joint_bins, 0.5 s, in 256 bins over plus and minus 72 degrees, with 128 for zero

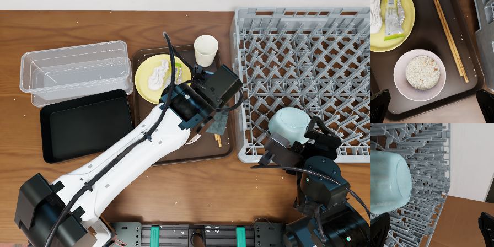R joints 24 26 22 -25 34 -71, 237 -251 196, 89 -23 -39, 37 -13 92, 91. L joints -46 97 84 -58 -12 -29, 297 4 173, 38 -6 -92, -23 -97 -3, 91. Camera 62 33 786, 32 0 -95, 0 -100 0

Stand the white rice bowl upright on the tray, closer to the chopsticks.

128 128 128 128 128 128 255 147 89 93 159 143 161 255
